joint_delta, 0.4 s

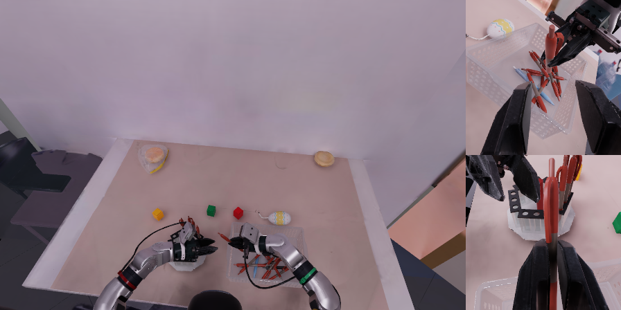R joints -70 -60 53 0 66 24 44, 321 -13 158, 17 90 -41, 98 -19 -2, 8. L joints -44 70 -33 -9 -94 31 -32, 302 49 170, 30 -93 -20, -80 -36 49, 36. Camera -46 -31 991, 68 3 -73, 6 -100 1

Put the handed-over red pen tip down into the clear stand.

R501499500500501499500492 L399432476565495558530495
